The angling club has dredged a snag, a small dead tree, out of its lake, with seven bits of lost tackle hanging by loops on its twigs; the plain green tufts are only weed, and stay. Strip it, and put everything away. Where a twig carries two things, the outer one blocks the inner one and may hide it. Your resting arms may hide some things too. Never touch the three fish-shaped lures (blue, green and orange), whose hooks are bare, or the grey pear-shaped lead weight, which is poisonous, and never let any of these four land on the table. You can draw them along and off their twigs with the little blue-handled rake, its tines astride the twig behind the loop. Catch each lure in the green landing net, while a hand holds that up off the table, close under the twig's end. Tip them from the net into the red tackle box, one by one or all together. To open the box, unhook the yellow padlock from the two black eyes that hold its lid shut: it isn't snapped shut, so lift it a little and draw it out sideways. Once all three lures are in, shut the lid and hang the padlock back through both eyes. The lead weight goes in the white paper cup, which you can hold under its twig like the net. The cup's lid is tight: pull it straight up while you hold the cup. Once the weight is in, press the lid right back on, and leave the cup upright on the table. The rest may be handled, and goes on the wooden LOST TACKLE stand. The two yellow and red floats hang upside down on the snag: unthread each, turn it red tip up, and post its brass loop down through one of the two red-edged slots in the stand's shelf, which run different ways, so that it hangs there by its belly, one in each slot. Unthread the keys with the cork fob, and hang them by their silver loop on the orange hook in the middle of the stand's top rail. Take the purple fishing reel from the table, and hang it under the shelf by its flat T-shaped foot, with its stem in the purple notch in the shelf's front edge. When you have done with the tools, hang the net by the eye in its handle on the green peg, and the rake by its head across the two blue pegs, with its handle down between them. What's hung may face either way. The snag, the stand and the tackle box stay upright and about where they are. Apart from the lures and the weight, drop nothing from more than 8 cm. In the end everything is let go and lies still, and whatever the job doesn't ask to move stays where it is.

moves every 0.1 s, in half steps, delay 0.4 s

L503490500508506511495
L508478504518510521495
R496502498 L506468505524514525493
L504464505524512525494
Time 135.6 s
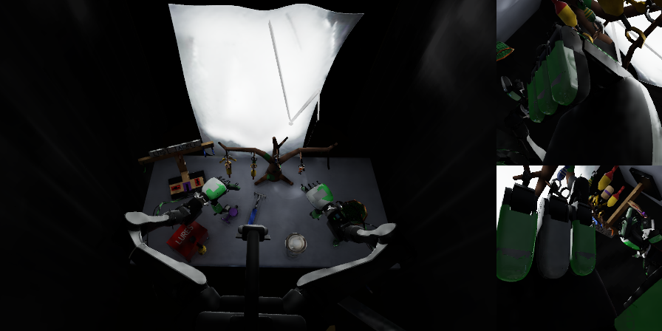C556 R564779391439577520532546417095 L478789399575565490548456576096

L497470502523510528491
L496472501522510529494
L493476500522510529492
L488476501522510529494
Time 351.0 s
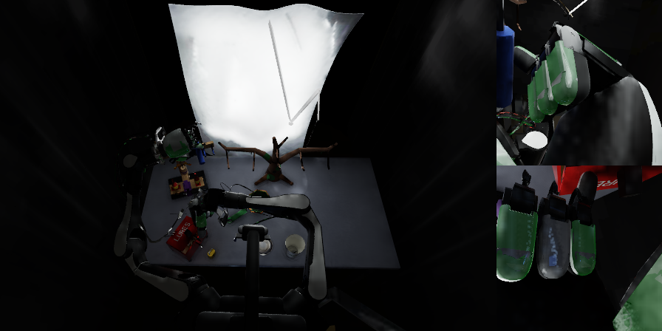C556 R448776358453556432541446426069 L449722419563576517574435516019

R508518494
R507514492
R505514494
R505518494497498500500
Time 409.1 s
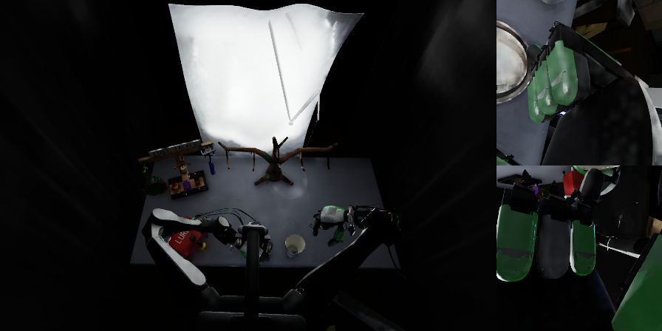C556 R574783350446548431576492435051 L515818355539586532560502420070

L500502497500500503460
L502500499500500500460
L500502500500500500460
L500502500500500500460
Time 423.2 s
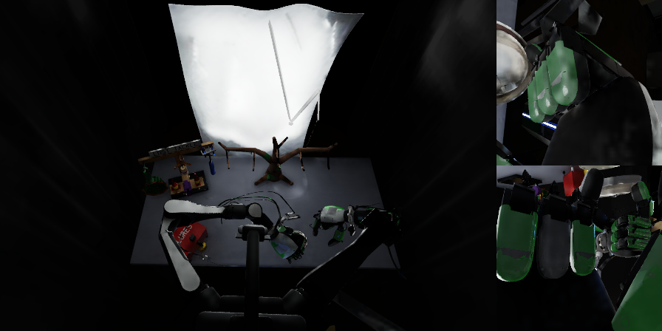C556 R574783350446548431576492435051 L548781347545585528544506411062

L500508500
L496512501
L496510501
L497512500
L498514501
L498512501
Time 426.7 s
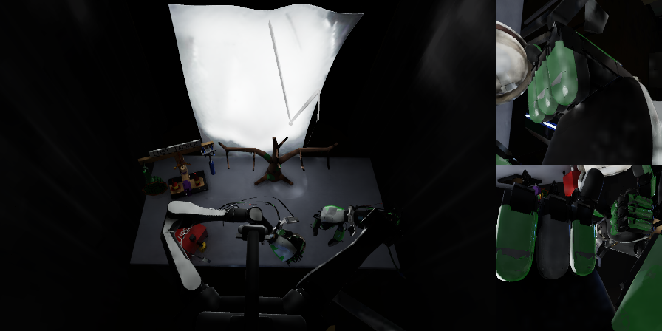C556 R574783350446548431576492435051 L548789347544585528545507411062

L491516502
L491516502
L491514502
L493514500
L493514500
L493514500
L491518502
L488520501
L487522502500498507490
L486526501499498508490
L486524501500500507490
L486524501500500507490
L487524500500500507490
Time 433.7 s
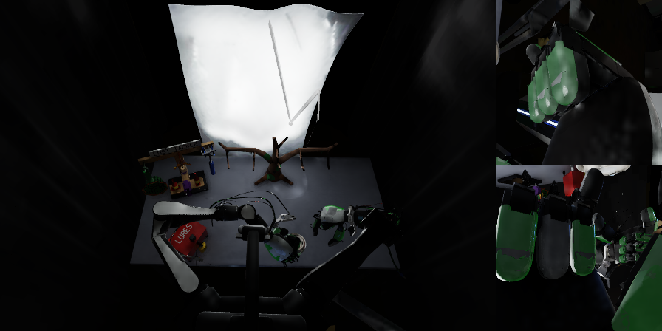C556 R574783350446548431576492435051 L542771342544585528545506411070

hold
hold
hold
hold
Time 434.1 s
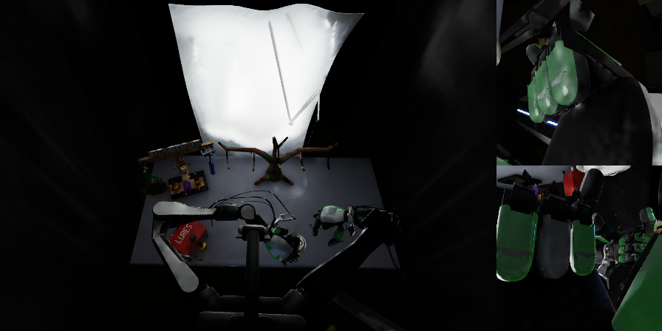C556 R574783350446548431576492435051 L541771342544585528545506411070

hold
hold
hold
hold
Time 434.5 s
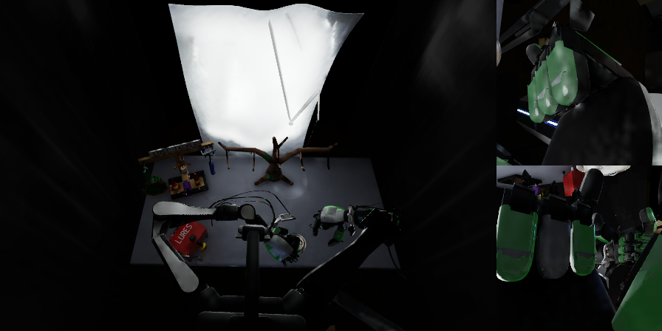C556 R574783350446548431576492435051 L541771342544585528545506411070

hold
hold
hold
hold
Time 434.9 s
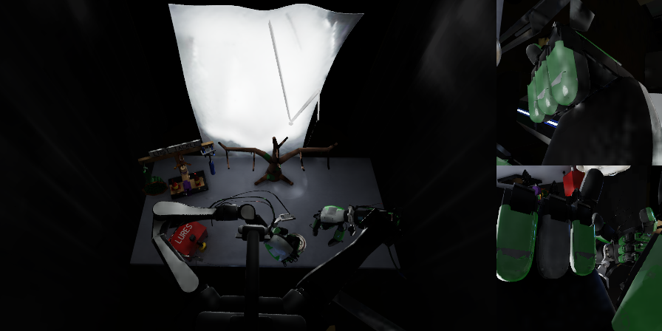C556 R574783350446548431576492435051 L541771342544585528545506411070

done
